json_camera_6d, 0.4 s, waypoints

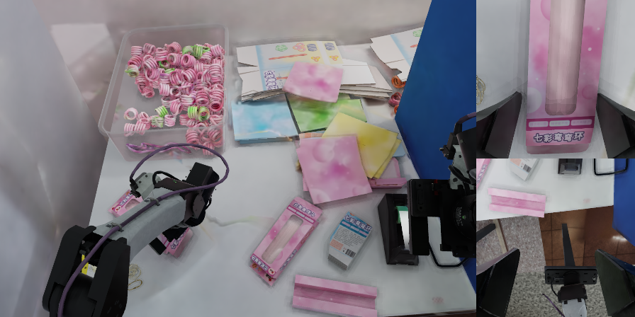R 305 125 575, 9 17 98, 100 2 -9, 87. L -178 170 938, -57 19 80, 56 -62 55, 86. Camera 855, -7 -61 -79
{"right": {"position": [0.305, 0.125, 0.575], "rotation": [0.031, -0.985, 0.169, 0.996, 0.016, -0.090], "gripper": 0.087}, "left": {"position": [-0.178, 0.170, 0.938], "rotation": [-0.601, -0.760, -0.248, 0.561, -0.621, 0.547], "gripper": 0.086}}

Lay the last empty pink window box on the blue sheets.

{"right": {"position": [0.305, 0.125, 0.575], "rotation": [0.031, -0.985, 0.169, 0.996, 0.016, -0.090], "gripper": 0.087}, "left": {"position": [-0.176, 0.167, 0.946], "rotation": [-0.649, -0.708, -0.279, 0.535, -0.685, 0.494], "gripper": 0.086}}
